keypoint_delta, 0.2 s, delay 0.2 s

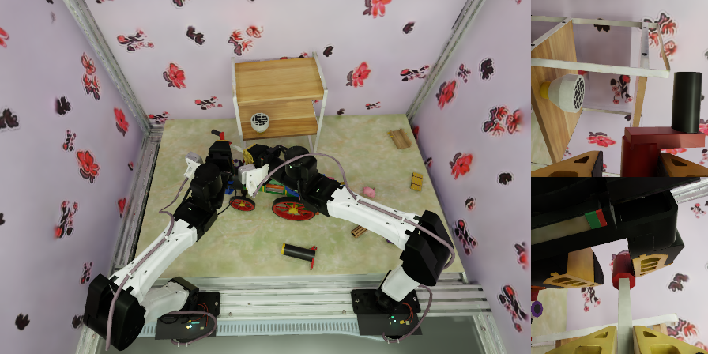R -64 633 470, -79 11 60, 8 -96 28, 7. L -126 643 500, 12 8 99, -5 -99 9, 29. Camera 961, -2 85 53, 100 2 0

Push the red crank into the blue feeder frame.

R501502500501496501499510497 L499501494497498501496507499
